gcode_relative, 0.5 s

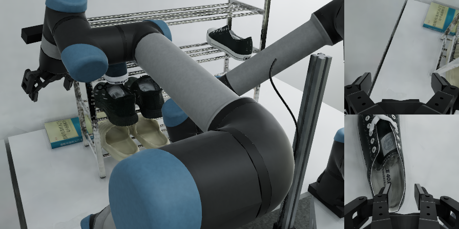R 188 136 101, 15 -30 -94, -73 -68 10, 34. L 311 493 401, 46 18 -87, 36 -93 0, 85. Camera -544 555 787, 79 -37 -49, -42 -91 0

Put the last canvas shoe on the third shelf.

T1 G91 G1 X4.0 Y-7.2 Z-20.7 A0.4 B0.4 C0.0 S33.9
T2 G91 G1 X0.0 Y0.0 Z0.0 A0.0 B0.0 C0.0 S85.0
